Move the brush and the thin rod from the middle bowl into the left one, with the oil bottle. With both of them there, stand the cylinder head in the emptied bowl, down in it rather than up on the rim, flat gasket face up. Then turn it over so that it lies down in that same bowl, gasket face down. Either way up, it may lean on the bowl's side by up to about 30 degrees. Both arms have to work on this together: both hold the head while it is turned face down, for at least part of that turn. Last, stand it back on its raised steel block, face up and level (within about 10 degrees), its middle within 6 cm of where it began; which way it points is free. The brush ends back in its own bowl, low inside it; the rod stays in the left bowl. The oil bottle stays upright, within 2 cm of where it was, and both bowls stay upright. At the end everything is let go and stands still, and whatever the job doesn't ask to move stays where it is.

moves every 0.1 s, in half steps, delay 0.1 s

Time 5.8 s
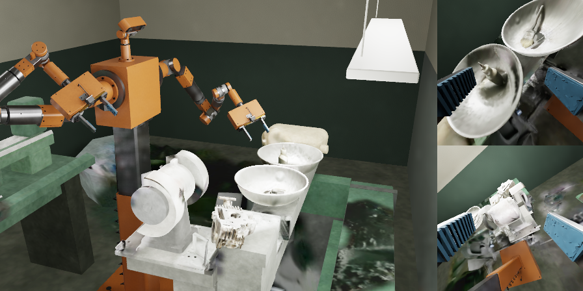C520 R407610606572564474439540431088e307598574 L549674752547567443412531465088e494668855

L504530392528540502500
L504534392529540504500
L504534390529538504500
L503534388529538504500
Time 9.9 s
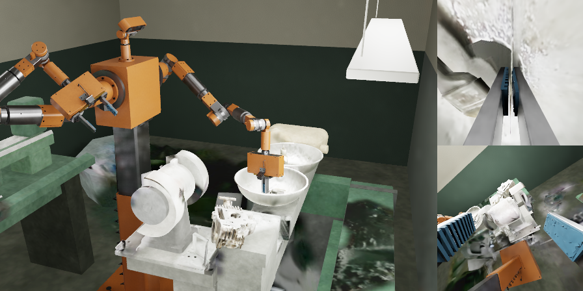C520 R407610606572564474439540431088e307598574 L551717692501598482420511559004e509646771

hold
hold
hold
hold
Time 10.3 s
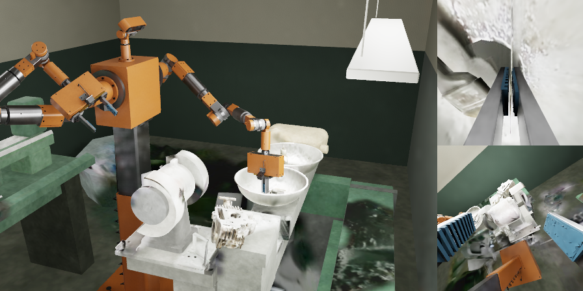C520 R407610606572564474439540431088e307598574 L551717692501598482420511559004e509646771

hold
L500486500
L500472500
L503446501
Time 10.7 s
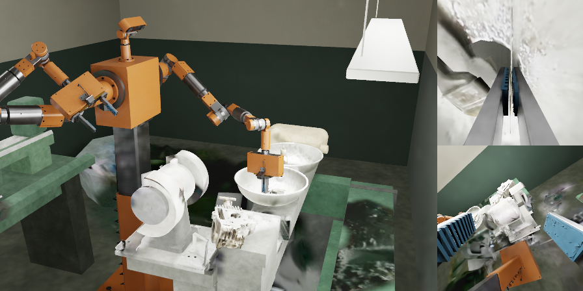C520 R407610606572564474439540431088e307598574 L550715692500598483420511559004e509645771

L504424505499502498498
L510400511496508497498
L512386521496512497498
L521382530496516497498
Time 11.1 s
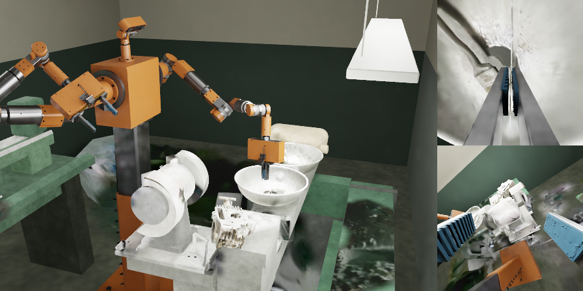C520 R407610606572564474439540431088e307598574 L551698694500598482423512562004e513640774

L525386539496518497498e523466520
L538408566496522495498e525484544
L543432586494526496498
L555466607494528496498
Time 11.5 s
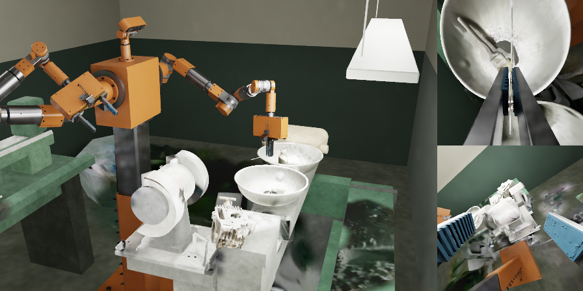C520 R407610606572564474439540431088e307598574 L556676704499598478434516574004e519634782

L558488614494528496498
L558498619494526496498
L557500617494526496498e511510581
L558502619496526495498e508504574
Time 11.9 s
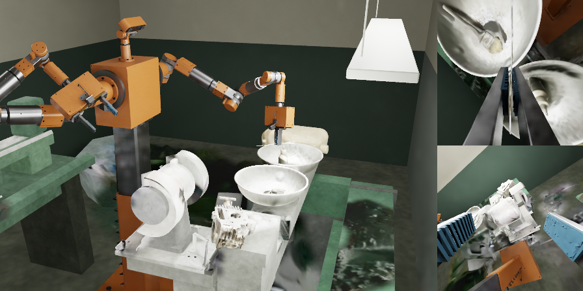C520 R407610606572564474439540431088e307598574 L568673728496597474452521585004e525633801

L556502615494526496498
L557504617495526498497
L556506615496526497497
L546534593496520497497
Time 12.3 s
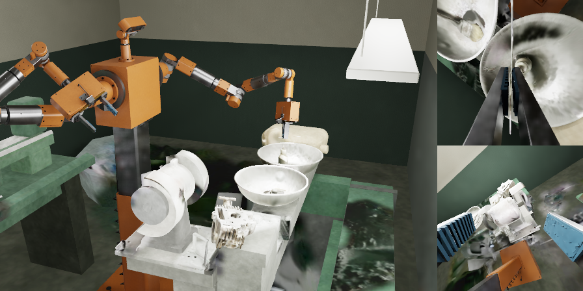C520 R407610606572564474439540431088e307598574 L580674752493596472473525593004e526633815

L537564578496514497497
L518586547497508499497e487538515
L507596525e484546499
L502600508
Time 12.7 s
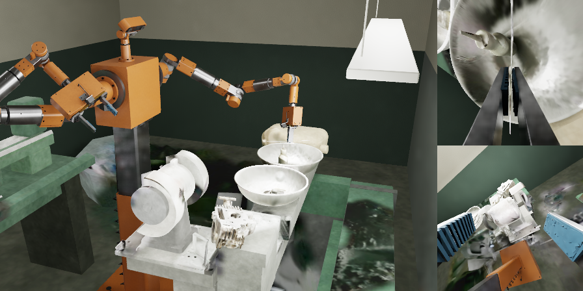C520 R407610606572564474439540431088e307598574 L587687766492595470482528594004e525635822

L501598506
L497588504
L497578504
L499556503
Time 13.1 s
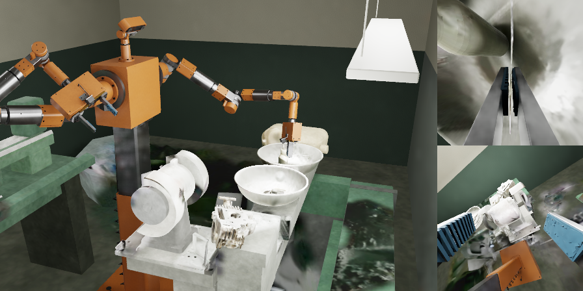C520 R407610606572564474439540431088e307598574 L587707767492595469482529594004e522643821

L498538501
L498528501
L499524498
L499514498500500500514
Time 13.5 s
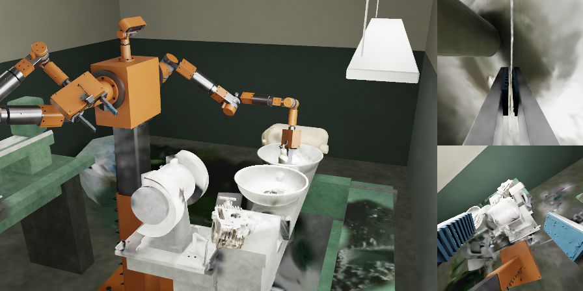C520 R407610606572564474439540431088e307598574 L587715767492595469482529594004e521645820

L498504501500500500513
L500500500500500500508
hold
hold
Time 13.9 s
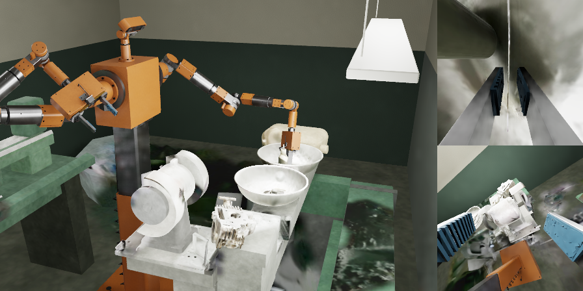C520 R407610606572564474439540431088e307597574 L587716767491595469481529594016e521646819

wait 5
R512504492498498501500 L500486504
R522506485495496504500 L502470508
R545512470491492509500 L505448511
R567518455487490510500e527462483 L505430515
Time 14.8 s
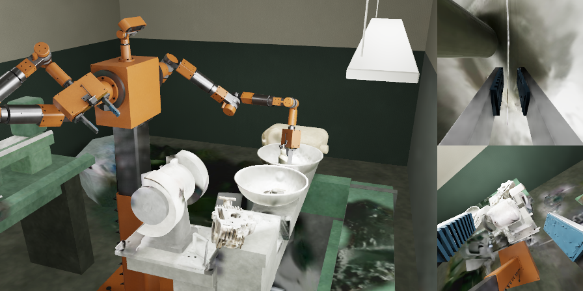C520 R411611603572564473440537429088e309595573 L587712768491595470482528594016e521644821

R587522446481490511500 L504410505497492504500
R600522440476490511500 L500396491495484509500
R599522438473496508500 L494386474493476512500
R598518441474500506500 L491382462490470516500
